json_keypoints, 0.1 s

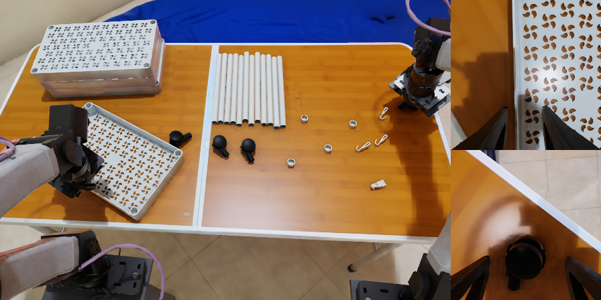R 489 -400 31, 25 -31 -92, -77 -64 0, 72. L 197 401 53, 21 38 -90, 90 -43 4, 32. Camera -73 2 704, 49 9 -87, 10 -99 -5
{"right": {"points": [458.6, -362.8, 140.9, 524.6, -370.9, 31.0, 453.6, -429.5, 31.2]}, "left": {"points": [171.5, 355.6, 161.5, 220.5, 389.6, 54.2, 173.8, 411.6, 52.3]}}

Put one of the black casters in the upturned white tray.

{"right": {"points": [463.5, -366.2, 132.8, 529.9, -372.4, 22.9, 459.9, -432.1, 22.6]}, "left": {"points": [164.8, 352.7, 177.9, 209.2, 386.0, 68.4, 162.3, 407.9, 68.3]}}
